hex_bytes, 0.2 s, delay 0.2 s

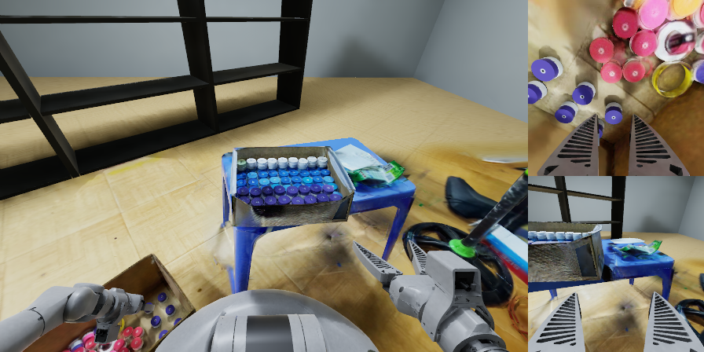R 290 436 299, 2 37 93, 100 -4 0, 118. L -448 914 343, 2 94 34, -100 0 7, 54. Base. Camera 970, 1 61 79, 100 -2 0

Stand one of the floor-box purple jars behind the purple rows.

8008008008008008000358107FF8428008008008AB800800800
